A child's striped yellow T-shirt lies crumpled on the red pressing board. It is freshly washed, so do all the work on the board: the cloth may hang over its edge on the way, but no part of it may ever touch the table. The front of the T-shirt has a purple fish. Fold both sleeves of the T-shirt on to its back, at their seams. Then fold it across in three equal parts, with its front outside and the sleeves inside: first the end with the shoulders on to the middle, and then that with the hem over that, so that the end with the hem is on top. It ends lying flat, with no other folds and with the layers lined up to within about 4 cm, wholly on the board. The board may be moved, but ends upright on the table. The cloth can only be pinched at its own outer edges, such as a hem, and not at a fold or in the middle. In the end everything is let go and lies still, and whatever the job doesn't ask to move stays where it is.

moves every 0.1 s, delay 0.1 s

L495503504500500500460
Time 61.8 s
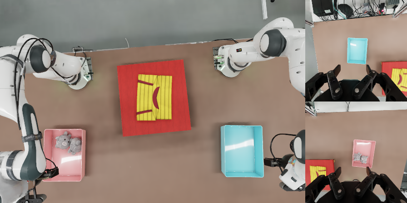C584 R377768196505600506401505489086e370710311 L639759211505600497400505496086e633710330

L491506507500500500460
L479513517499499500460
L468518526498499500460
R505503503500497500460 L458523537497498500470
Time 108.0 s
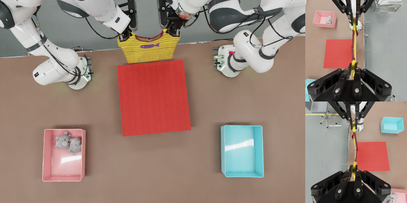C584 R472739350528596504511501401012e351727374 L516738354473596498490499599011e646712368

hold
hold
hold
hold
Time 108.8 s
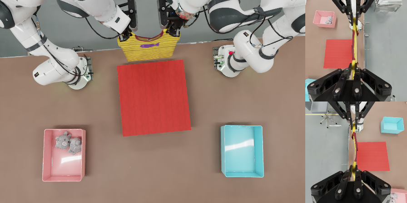C584 R472739350528596504511501401012e351727374 L516738354473596498490499599011e646712368

hold
hold
hold
hold
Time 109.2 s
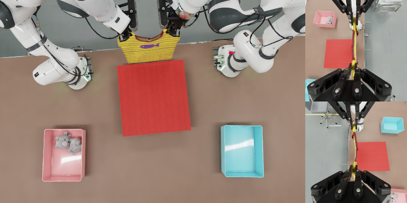C584 R472739350528596504511501401012e351727374 L516738354473596498490500599011e646712368

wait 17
R500504500 L500505500
R500509500 L500510500
R500519496 L501519497
R500528492 L500526494
R501533480 L500527482
R503533470 L501527472
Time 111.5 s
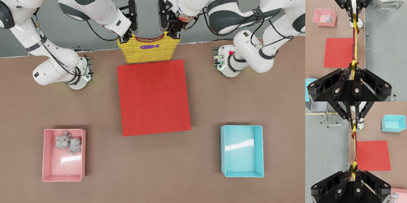C584 R472742349526596506510503401012e351727374 L517743352475597497490501599011e647713369

R505532456498500497490 L502525457
R505531443498500497490 L503525446501499503490
R505535431498501497490 L503530437501499503490
R505541424497501499490 L504536432500498503490
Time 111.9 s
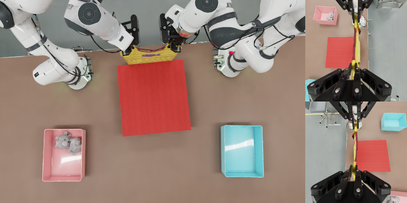C584 R474751337527596507510504401012e351727374 L518751339474597497490500599011e649713369

R506548422497500500490 L504543429
R507553422497500501490 L504547427
R508557424497499502490 L504551428
R508560425497499502490 L502553429
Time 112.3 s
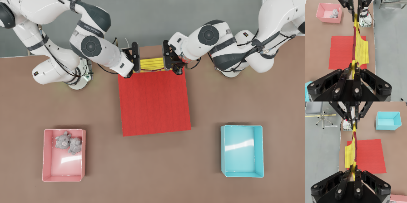C584 R476763315530595506508504400012e355725372 L522764318473596497489500599011e649712367

R508562428497498503490 L499556431
R508565430497498503490 L497559432
R508567433497498503490 L496562433500498500490
R508569436497498503490 L496564434
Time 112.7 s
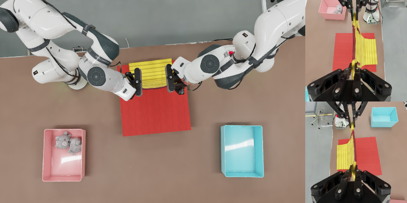C584 R477780293531595505506504400012e362720365 L525781298472596497489500599011e646711363

R509572439497498502490 L496566435500497501490
R509574441498498502490 L496567436500497501490
R509576444498499501490 L497569438500496502490
R509578447498499501490 L497571440501495503490
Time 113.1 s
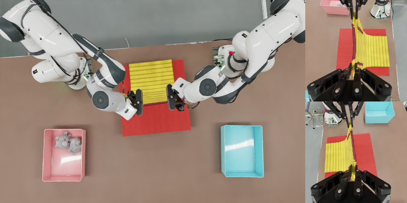C584 R478800273533594504503503400012e370714353 L527801279472596495487501599011e637709354

R510577452498500500490 L497571444501494504490
R510577457499500500490 L496570449502493505490
R511573463499501501490 L496567454502492504490
R512570467499501501490 L496564457502491503490
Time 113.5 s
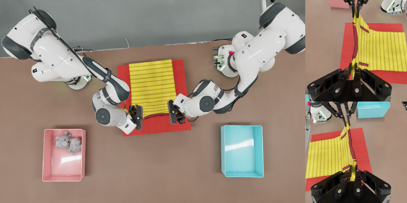C584 R478823255535594502496503400012e380710332 L530824262470595493482501598011e626709341

R513565472499500502490 L495559460502491502490
R515561475499500503490 L494556462503492501490
R517553479499500504490 L492549465503493499490
R520547482500500505490 L491545466503493497490
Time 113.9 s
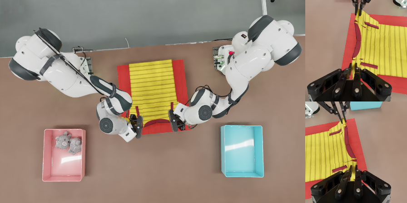C584 R476839246533594500492502400012e386711315 L532839254471595492477501597011e617712331

R520540487500500506490 L490540470503494496490
R519535489500499506490 L491536472502494495490
R519527495499498505490 L491528477502494496490
R520521500499497504490 L492522482501495496490
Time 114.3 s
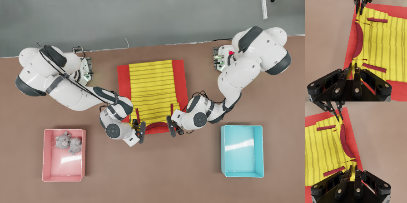C584 R477851239526597500488503401012e390715300 L532850248476597493474500596011e609716323

R519514505499497502490 L492514488501496498490
R518509508499496501490 L493509491501496499490
R516506509498496501490 L493506494501496499490
R515505509498496501490 L493505494501496500490
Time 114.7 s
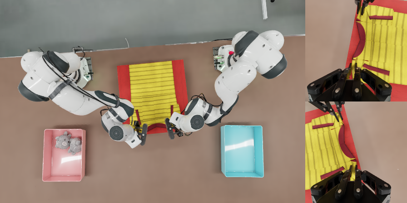C584 R478853238524597500487503401012e391716297 L532852246477597493473500596011e607718320

R515505510498496501490 L493505495501496500490
R515505510498496500490 L493505495501497500490
R514505509499496500490 L493505495
R511505505499497500490 L495505496
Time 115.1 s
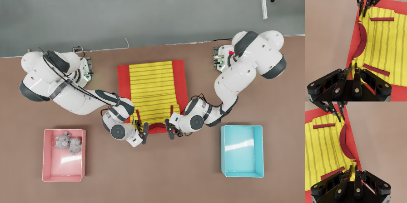C584 R480853239524597500489502401012e392717296 L531852245477597493471500596011e606718320

R506504501 L496504498
R502502498 L498502499
R500500498 L500500501
R499499499 L501498501
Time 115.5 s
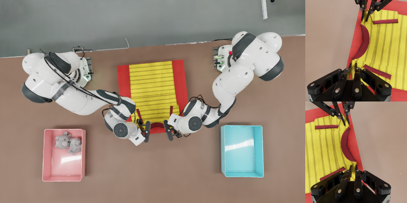C584 R482855240524597500491502400012e393717295 L529854244477597493470500595011e605719318

R499498500 L502498502
R499498501 L502498502
R499499501 L502498502
R499499501 L502498502
R499499501 L502498502
R499499501 L502498502
R499499501 L502498502
R499499501 L502498502
R499499501 L502498501
R499499501 L502498501
R499499501 L502498501
R499499501 L502499501
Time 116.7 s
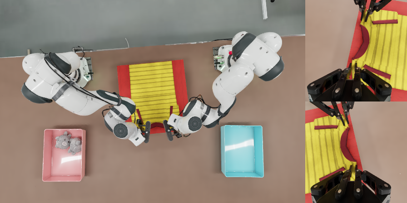C584 R482855240524597499491502400012e393718295 L529854244477597494470499595011e605719318

R499499501 L502500501
R499499501
R499499501
R498499501
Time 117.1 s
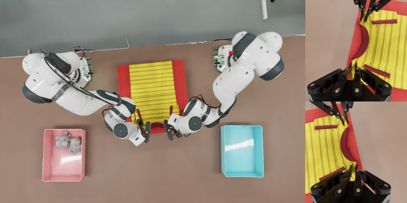C584 R482855240524597499491502400012e393717295 L530854245478597494470499595011e605719319

R498499500
R498499500
R498492502499500499490 L500494501498500501490
R498486504498500498490 L499487503497500501490
R497470509494499495490 L499472508493501503490
R495457515492499493490 L498458514490501505490
R492447523489498492490 L497448523487501506490
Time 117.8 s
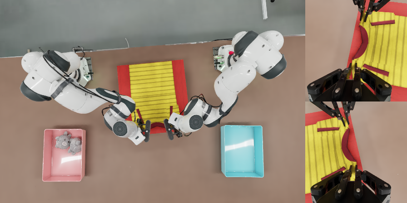C584 R483851241527596497492499400012e392716299 L530850245477597491472502596011e608717321

R488442528486497492490 L497442532485501507490
R486443535484497493490 L497444540483502507490
R485446541482496493490 L497447545482503507490
R485453548481496493490 L497455551482504506490
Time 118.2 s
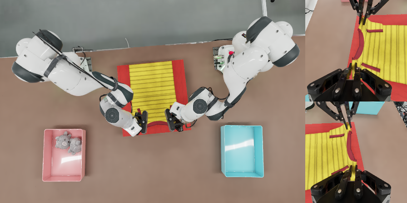C584 R483836248535593486495486401012e385711318 L529834252472593476475517595011e618711333

R486459553481495494490 L496461556482505505490
R486469557481494495490 L496470558482505504490
R486475559481494495490 L496477557481506503490
R487485560481495495490 L496487557481506502490
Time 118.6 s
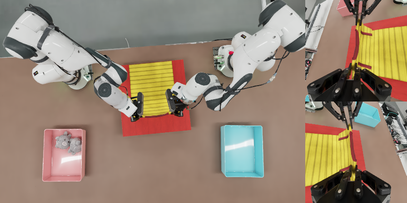C584 R481825264541586471501467406012e376711341 L527824269468586461480534592011e628709348

R487493560482496496490 L496493557482506501490
R487503558482496497490 L495503555482506500490
R488509555482496498490 L494508553482506500490
R489517550481496499490 L493516548482506499490
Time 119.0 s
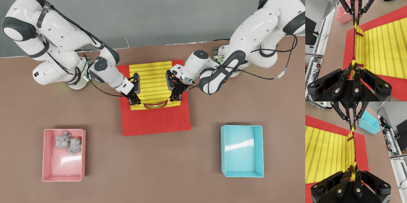C584 R478825283546579459507450413012e368717360 L526825288467579448488551585011e628711367

R491523544481496500490 L492522545482506498490
R493528533482497500490 L491527538483506498490
R497531526483498501490 L490531533485506498490
R500525516487499500490 L489525524488505499490
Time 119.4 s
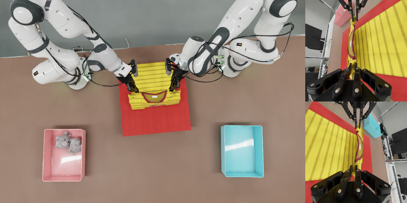C584 R475836299547572449515436424012e364728377 L526835302469571437496565576011e622719386

R504517511490500499490 L487518517492504500490
R508504506495500498525 L484505512496504503525
R512496506498500497525 L481496510500503504525
R513492506501500496525 L479491510502503505525e499500500
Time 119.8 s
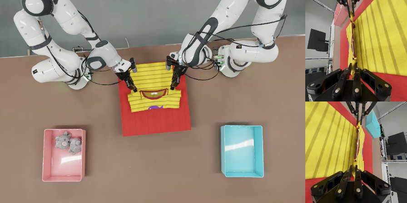C584 R472843301546567441518428432016e365738388 L528843305471565430502573568015e617727398

R513492508502501496515 L479491511503503505516
R511488510505501499500e491494495 L480487513507503503505
R510483512509501502500 L481482516511502502500
R508479515512500505500 L482478520515502499500
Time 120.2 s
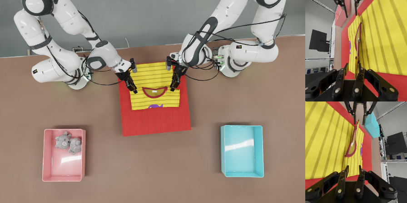C584 R472842300546567441517428432036e364738388 L528841304471564429502574567036e618727397

R506477520515499507500 L485480525519502497500e534447416
R505486523513498505500e475483481 L487492527519502497500
R505496523511498503500e485488486 L489505525517502497500
R506503521508498502500 L488510522513501499500
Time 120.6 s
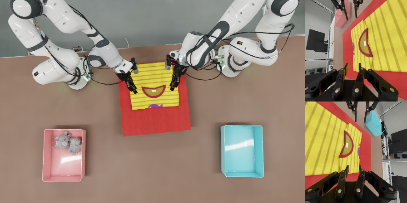C584 R472835300541572445519434427036e358735384 L527833305471570434503569572036e627718385

R507504517506498501500 L486506518509501500500
R507503516506498501500 L484500516506501502500
R508503516506498501500 L483496514505501502500
R507504515506499501500 L485496513504501502500
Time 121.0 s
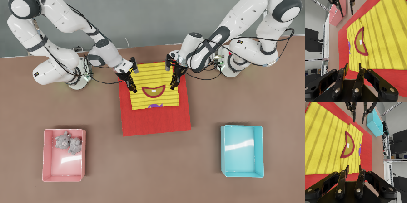C584 R472835301541574446520435426036e357735383 L527836307473574439505565576036e627715379

R505503512505499501500 L489499509504501501500
R502503507503499500500 L495501504
R500502502 L499503500
L501502499
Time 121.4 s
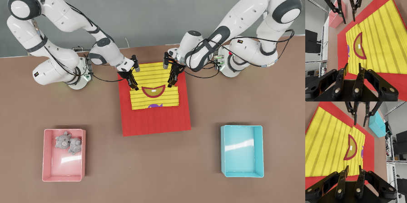C584 R474836305541576450522439424036e357733382 L524835310470576441505562578036e627714377

R499499498
R500498498
R500498498
R500498498 L500498500
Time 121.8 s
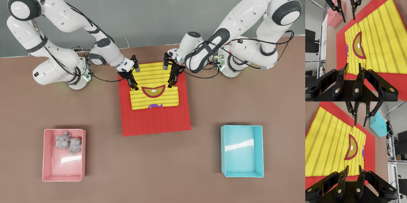C584 R474836305541577451522440423036e357732381 L524836309471577443505561579036e626714375

R499498498 L500498500
R498499498 L500498499
R498500498 L501498499
L501498499
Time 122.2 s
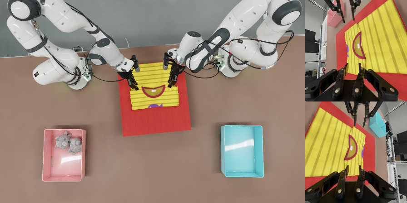C584 R474836305542576451522439424036e357732381 L524836310471577443505561579036e626714375

L501498499
L501498499
L501498499
L501498499
L501498499
L501498499
R499501508503502502500 L500500507502498499500
R498502516507503504500 L500501515506497498500
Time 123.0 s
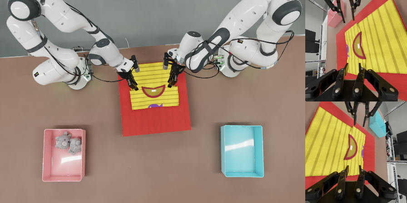C584 R473836304542576451522439424036e357732381 L524835310471577443505561579036e627713375

R495505536516507509500 L499505535516494495500
R494505554523510512500 L498509552525493492500
R493504572531513516500 L497517571535491488500
R493504583535514518500 L496524583541490486500
